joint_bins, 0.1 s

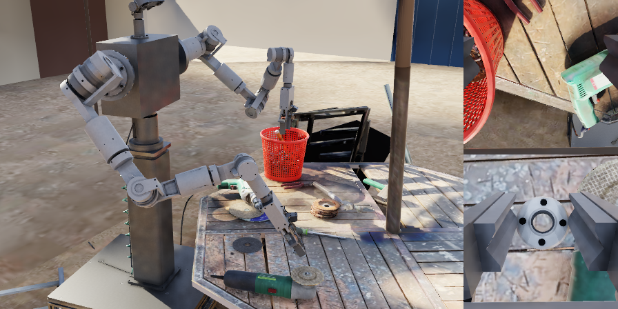R joints 133 -70 -108 -71 30 73 12, 635 -256 132, 51 18 -84, 32 -95 -1, 35. L joints 49 69 -83 -110 -49 138 -50, 398 460 287, -1 -3 -100, -2 -100 3, 74. Camera 901 -1614 948, -32 88 -34, 94 34 0

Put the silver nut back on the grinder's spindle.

129 133 130 133 132 124 127 105 128 128 128 128 128 128 128 255
